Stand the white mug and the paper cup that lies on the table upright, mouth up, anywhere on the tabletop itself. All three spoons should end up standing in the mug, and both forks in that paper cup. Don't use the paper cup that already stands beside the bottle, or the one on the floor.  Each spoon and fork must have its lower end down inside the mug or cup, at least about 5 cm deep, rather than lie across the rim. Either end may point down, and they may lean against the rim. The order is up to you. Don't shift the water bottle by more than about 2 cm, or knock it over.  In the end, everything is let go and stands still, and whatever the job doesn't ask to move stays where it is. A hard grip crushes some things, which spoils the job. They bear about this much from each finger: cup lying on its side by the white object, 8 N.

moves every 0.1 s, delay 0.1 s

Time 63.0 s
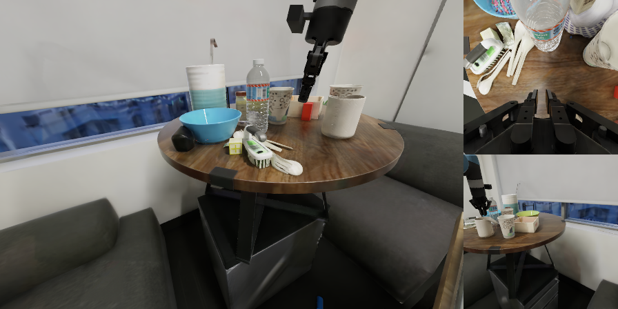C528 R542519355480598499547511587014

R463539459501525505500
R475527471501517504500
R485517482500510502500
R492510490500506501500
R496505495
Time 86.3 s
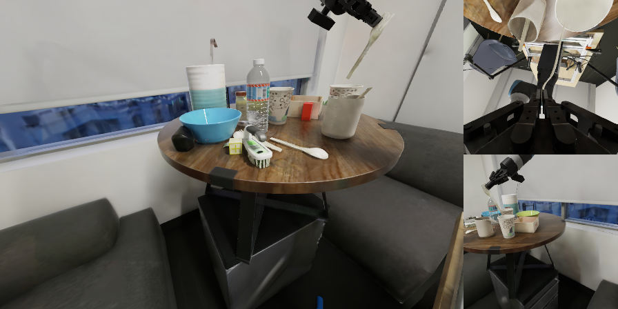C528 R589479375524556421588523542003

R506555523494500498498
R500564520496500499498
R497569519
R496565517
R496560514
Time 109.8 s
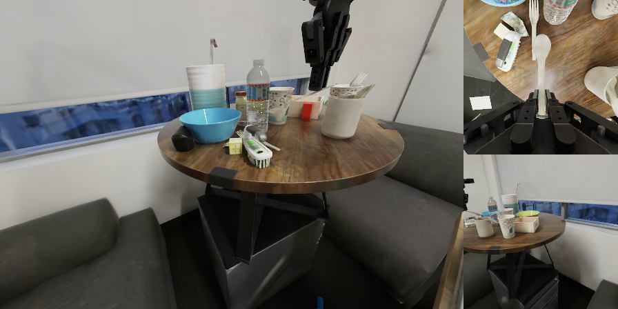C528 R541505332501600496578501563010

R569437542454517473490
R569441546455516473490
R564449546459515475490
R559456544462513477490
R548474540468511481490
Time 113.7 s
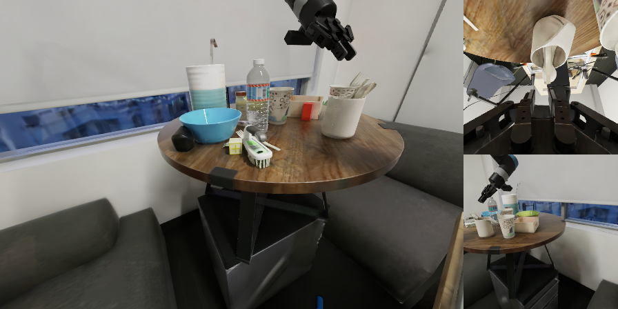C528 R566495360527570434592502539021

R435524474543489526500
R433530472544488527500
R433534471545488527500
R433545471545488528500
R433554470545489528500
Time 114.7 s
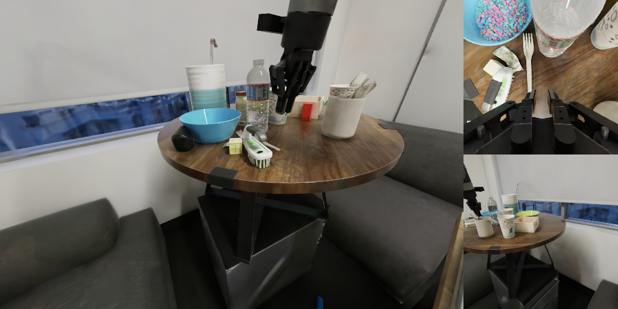C528 R528523346486598515579502562019

R485524490510497506500
R492513494505499503500
R496507497
R498504498
R499502498
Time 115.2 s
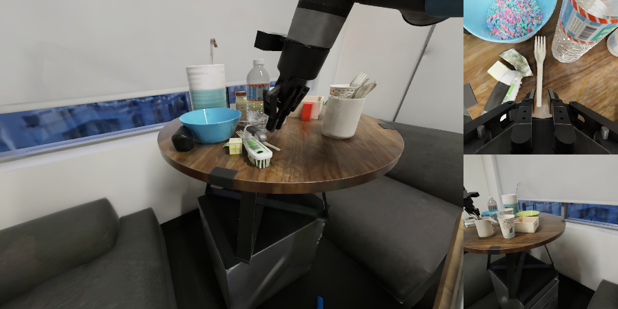C528 R524530344478594526577500564019

R499501499
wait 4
R497509502502500501500
R495518504503501502500
R493524506503501503500
R493527507503501503500
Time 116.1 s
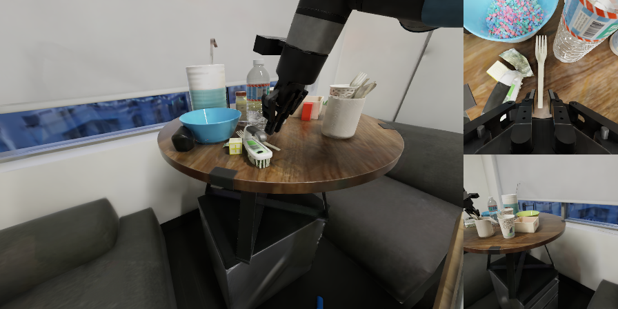C528 R523532344478594527577500564019

R494523506
R495519505
R497513503
R498509502
R499506501
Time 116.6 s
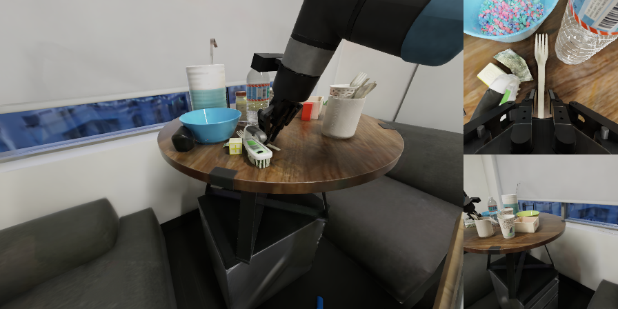C528 R521539345476593529577500563019

R499503501
R499502501500500500481
R499500501500500500481
R499500501500500500481
hold
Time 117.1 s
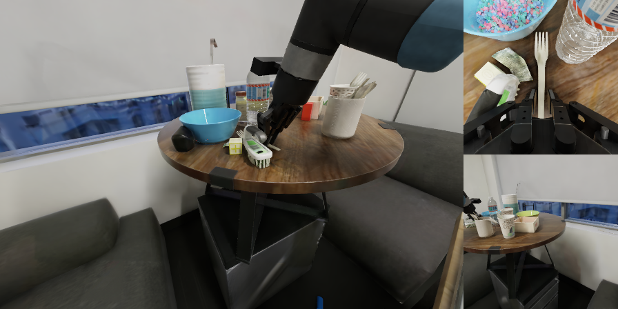C528 R521540345476593529577500563015

R500499501500500500490
R500499500500500500490
R500499500500500500490
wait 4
R505486494
R511472487
R515462482
R517456479
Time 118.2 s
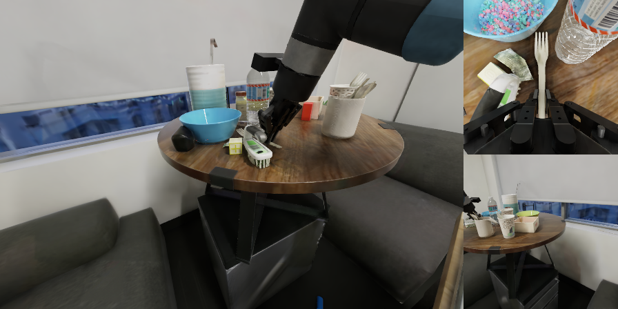C528 R522537344476593529577500563010

R514466483
R510477488
R507487492
R504494495
R503498497
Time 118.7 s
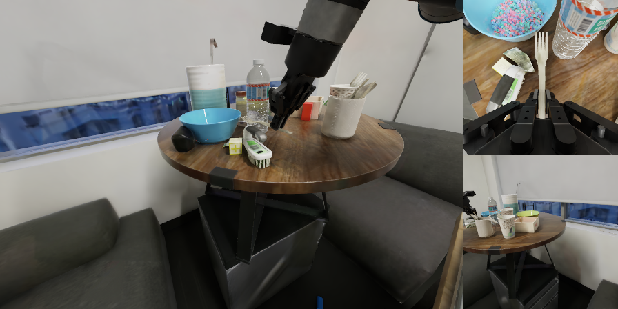C528 R525528340476593529577500563010

R502500498
hold
hold
hold
hold
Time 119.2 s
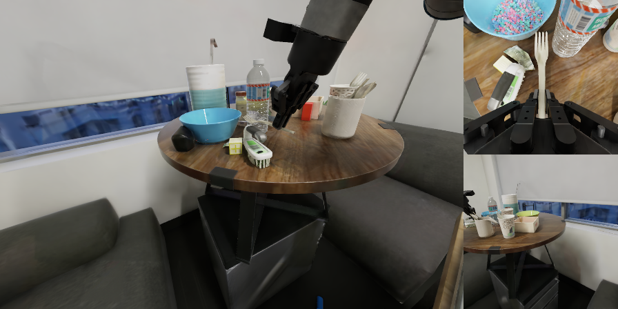C528 R526527340476593529577500563010

hold
R505488495494501496490
R511476490487503492490
R520455482477505486490
R527438476469507482490
R533430479465508479490
R538427483464508479490
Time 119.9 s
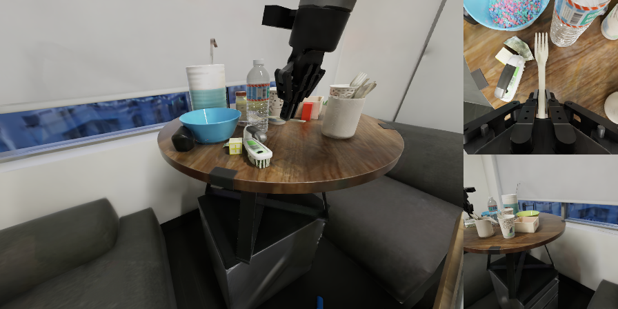C528 R530520336487598514579502561010

R545431500465508480490
R550436515467507481490
R557443537468507482490
R563448555468507482490
R568453567468507482490
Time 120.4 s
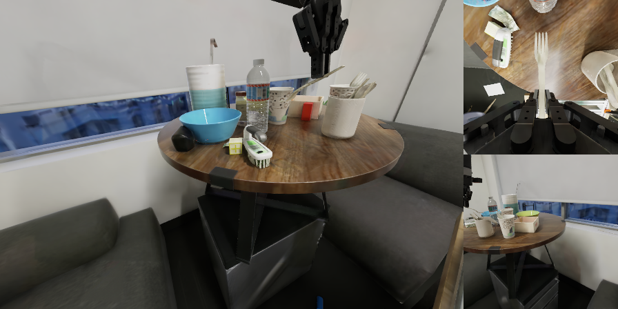C528 R543501337508597478585505553010

R572456575468507482490
R576459577467507481490
R579461578467507481490
R580464576466507481490
R580466573466507481490
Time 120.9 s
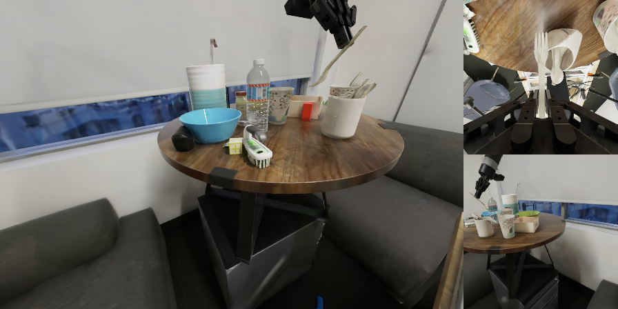C528 R565488359523581446589504545010

R571475565469506483490
R562483558472506484490
R548500548476505486490
R537514542478504488490
R523533533484503491490
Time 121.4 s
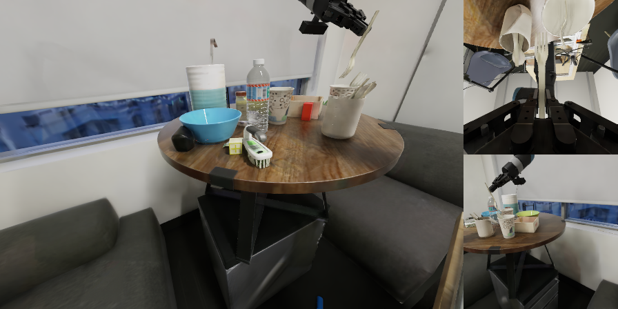C528 R585482377531555423593501538010

R513547527489502494490
R505558522494501496490
R500566518497501498491
R498563516
R497560513
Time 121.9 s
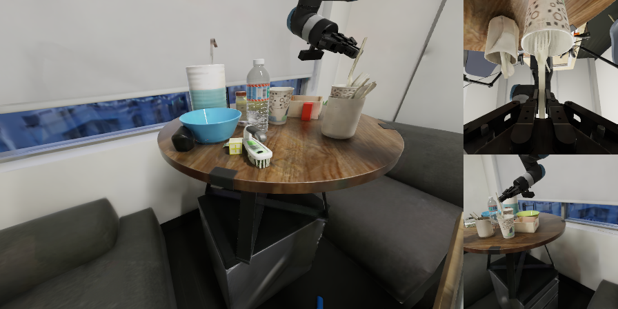C528 R589496385533544417593499536010

R498544509
R499529506
R500517503499500500521
R500509501499500500521
R500505500499500500521
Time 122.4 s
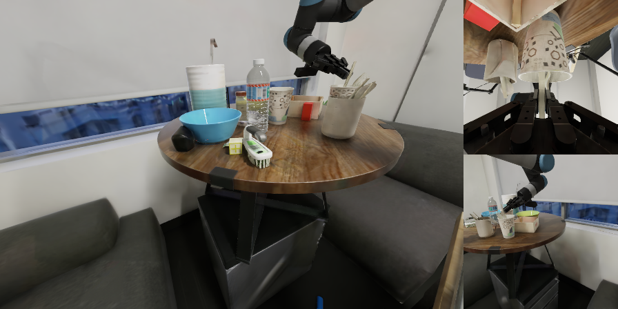C528 R588508388533544417593499536010

R500503500499501500521
R500502500499501500514
hold
hold
hold
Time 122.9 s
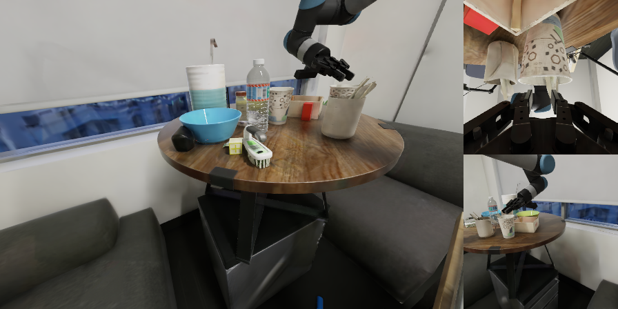C528 R588509388533543416593499536030

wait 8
R499488503
R498477506
R496465507503499501500
R494457507505499502500
R490457498513499505540
R486457489521500508540
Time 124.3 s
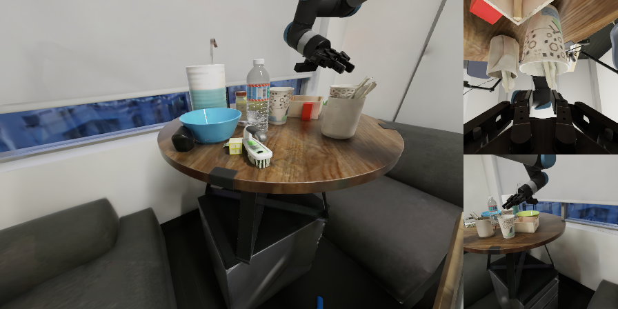C528 R588502390532545417593499535030

R483462478530500512540
R481467470536500515540
R480472465539499516540
R480475463540499516530
R482479466536499515516
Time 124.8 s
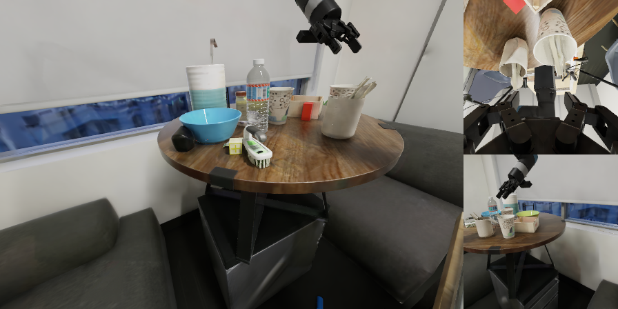C528 R583491384525571435594499535070

R484483469531499513515
R489488477522499509507
R492492485514500506500
R496496490508500503500
R497498494504500502500
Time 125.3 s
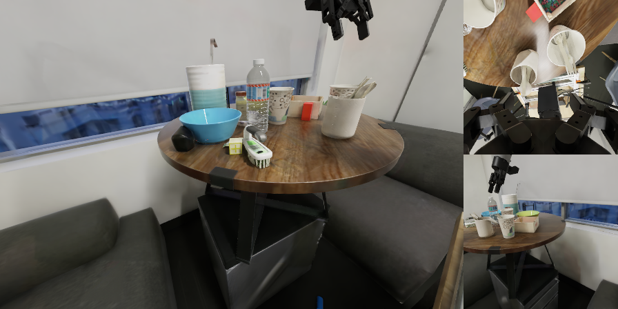C528 R579486377516590458594500535085

R498499496
R499499497
R499500498
hold
hold
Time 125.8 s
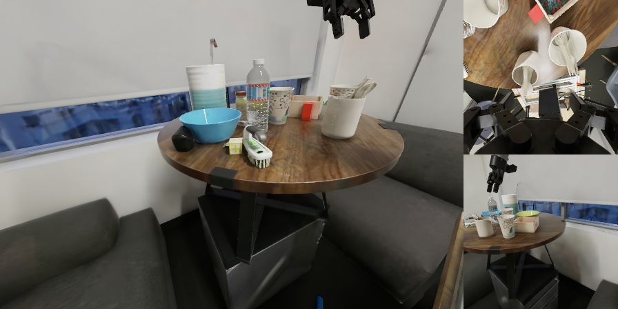C528 R578486376515591461594500535085

hold
hold
hold
hold
hold
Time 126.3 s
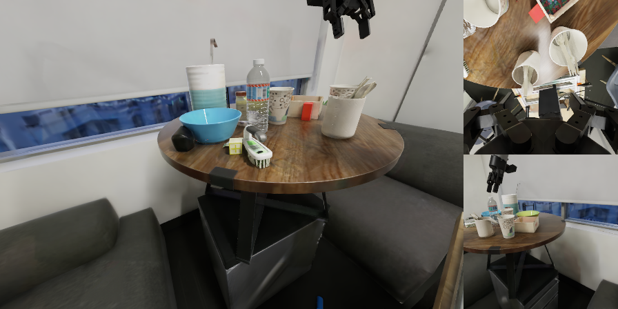C528 R578486376515591461594500535085

hold
hold
hold
hold
hold
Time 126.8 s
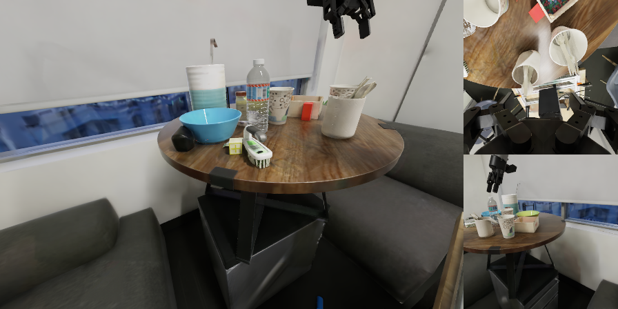C528 R578486376515591461594500535085

hold
hold
hold
hold
hold
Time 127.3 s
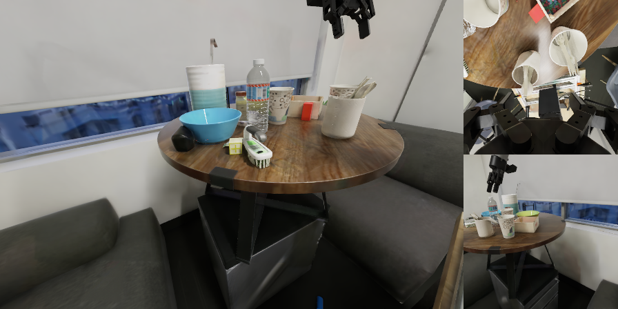C528 R578486376515591461594500535085

done
